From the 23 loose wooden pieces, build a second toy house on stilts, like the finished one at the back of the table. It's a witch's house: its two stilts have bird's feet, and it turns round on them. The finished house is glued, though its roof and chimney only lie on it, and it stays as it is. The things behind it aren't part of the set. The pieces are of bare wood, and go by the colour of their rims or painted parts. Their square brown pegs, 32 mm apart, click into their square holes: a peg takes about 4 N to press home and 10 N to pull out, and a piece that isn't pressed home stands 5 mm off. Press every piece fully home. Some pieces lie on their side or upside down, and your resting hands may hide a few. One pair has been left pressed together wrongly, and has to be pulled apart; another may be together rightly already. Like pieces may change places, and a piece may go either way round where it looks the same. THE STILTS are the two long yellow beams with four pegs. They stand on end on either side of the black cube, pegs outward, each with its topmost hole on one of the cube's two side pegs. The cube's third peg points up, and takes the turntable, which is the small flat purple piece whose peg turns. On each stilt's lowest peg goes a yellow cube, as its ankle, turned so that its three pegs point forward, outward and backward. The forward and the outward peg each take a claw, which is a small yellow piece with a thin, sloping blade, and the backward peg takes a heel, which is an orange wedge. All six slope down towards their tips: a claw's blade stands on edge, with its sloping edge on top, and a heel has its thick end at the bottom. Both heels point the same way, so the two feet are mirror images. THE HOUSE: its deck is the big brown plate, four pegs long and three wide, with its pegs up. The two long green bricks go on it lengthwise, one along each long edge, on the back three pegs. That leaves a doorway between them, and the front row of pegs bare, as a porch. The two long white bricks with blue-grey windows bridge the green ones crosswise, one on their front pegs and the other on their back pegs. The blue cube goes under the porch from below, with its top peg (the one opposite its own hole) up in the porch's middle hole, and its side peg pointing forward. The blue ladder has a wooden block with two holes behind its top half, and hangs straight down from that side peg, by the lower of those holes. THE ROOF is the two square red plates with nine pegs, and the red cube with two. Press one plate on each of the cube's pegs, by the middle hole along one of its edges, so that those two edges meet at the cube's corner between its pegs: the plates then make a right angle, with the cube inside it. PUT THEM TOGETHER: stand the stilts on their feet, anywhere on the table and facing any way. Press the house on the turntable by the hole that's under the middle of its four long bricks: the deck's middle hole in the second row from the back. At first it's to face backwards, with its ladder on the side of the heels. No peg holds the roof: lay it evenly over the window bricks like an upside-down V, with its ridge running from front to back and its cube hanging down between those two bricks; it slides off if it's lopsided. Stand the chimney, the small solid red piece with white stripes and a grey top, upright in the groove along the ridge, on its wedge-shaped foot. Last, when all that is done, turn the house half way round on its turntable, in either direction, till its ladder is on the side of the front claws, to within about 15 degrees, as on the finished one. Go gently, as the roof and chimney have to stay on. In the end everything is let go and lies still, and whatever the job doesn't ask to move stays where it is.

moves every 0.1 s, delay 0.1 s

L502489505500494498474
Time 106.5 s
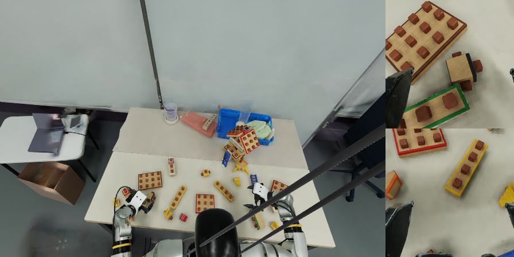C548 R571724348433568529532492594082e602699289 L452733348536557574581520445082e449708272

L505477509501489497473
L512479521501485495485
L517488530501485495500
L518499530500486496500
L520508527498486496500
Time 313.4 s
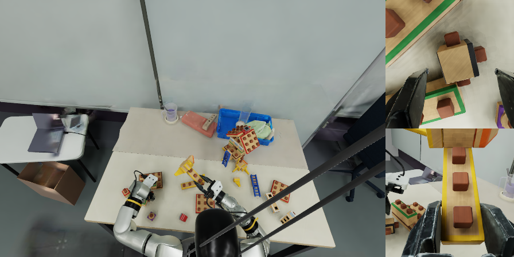C548 R511699358421496562562488578031e578720302 L453741352512597522587501450056e446690304

L501484497
L501492499
L502497501
L501497501
L501498500
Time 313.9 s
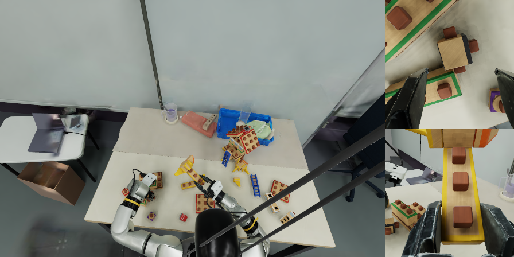C548 R511699358421496562562488578031e578720302 L453736352513597522586500450056e445687303

hold
hold
hold
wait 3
L493499497506497498500
L487499494513494496500
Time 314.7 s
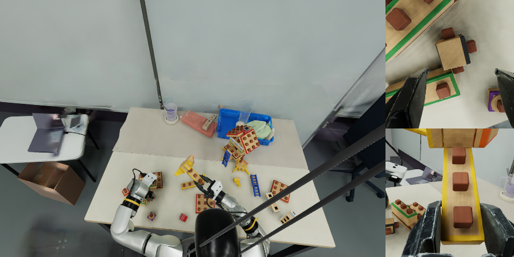C548 R511699358421496562562488578031e578720302 L453736351513597522587500450056e444687302

L485497493518493493500
L488490500522494492500
L488486504524494492500
L487485505524494493500
L486485504524493493500
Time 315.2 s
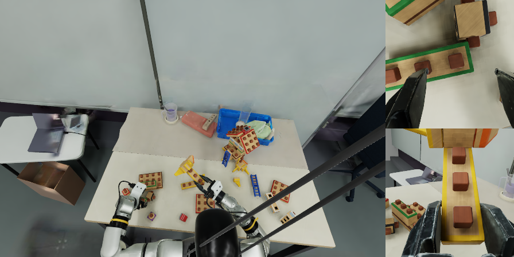C548 R511699358421496562562488578031e578720302 L445739344517589542592501461056e441689285

L484485503524493494500
L481487500522493495500
L481490497520493496500
L487494497513496498500
L487495496511496499500
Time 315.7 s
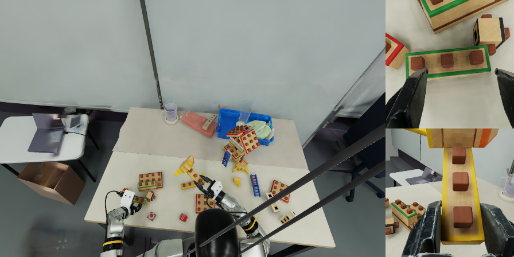C548 R511699358421496562562488578031e578720302 L439735343519570569596501472056e444696271

L488498494510496498500
L488501492509495496500
L490500495507497498500
L491501494506497498500
L492502493506497498500
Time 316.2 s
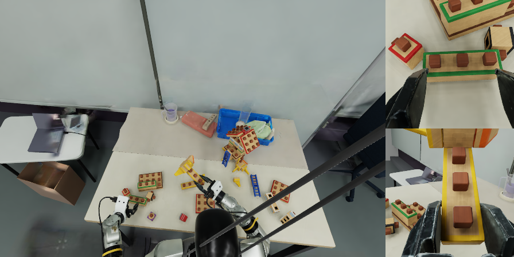C548 R511699358421496562562488578031e578720302 L435734342518558580597501478056e446701266

L492502492506497498500
L492501492506497498500
L494502493503497499500
L496502495
L498504495
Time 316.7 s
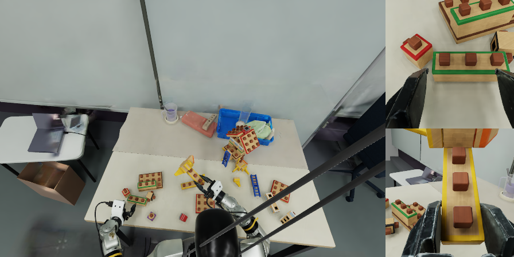C548 R511699358421496562562488578031e578720302 L432733341516550585598500482056e449703264

L499504495
L499504495
L499504495
L500503497
L500502498
hold
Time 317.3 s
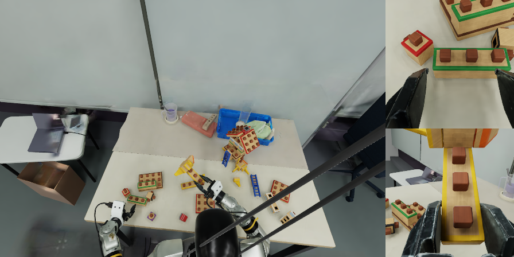C548 R511699358421496562562488578031e578720302 L432734340515550585598500482056e449703264

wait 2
L501506505500501499500
L502513511
L503517514
L504517512
L503514510
